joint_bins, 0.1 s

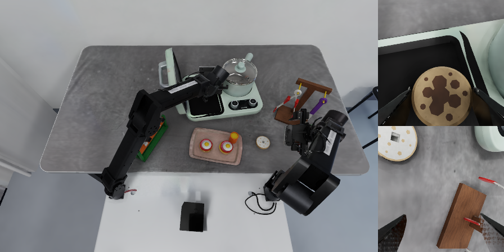R joints -42 61 40 -44 -31 -126, 232 -396 97, 54 12 -83, 84 -1 55, 77. L joints -47 135 115 -33 -28 -33, 468 -62 87, 70 -3 -71, -4 -100 1, 60. Camera -177 5 860, 49 2 -87, 2 -100 -1

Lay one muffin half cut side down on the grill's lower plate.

120 134 125 125 114 132 225 128 129 125 131 128 128 163
